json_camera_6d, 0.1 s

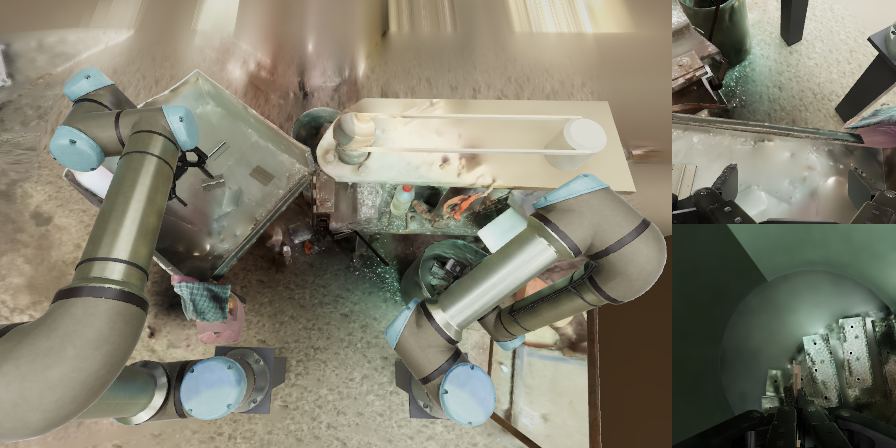R 414 240 1243, -15 38 91, 59 -71 39, 3. L -345 -83 845, 35 55 76, -55 77 -31, 88. Camera 1461, -1 -35 -94
{"right": {"position": [0.414, 0.240, 1.243], "rotation": [-0.793, -0.598, 0.117, 0.591, -0.708, 0.387], "gripper": 0.003}, "left": {"position": [-0.345, -0.083, 0.845], "rotation": [0.758, 0.306, -0.576, -0.550, 0.775, -0.312], "gripper": 0.088}}

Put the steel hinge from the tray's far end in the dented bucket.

{"right": {"position": [0.410, 0.252, 1.259], "rotation": [-0.761, -0.638, 0.120, 0.629, -0.680, 0.376], "gripper": 0.000}, "left": {"position": [-0.345, -0.083, 0.845], "rotation": [0.758, 0.307, -0.576, -0.550, 0.775, -0.311], "gripper": 0.088}}
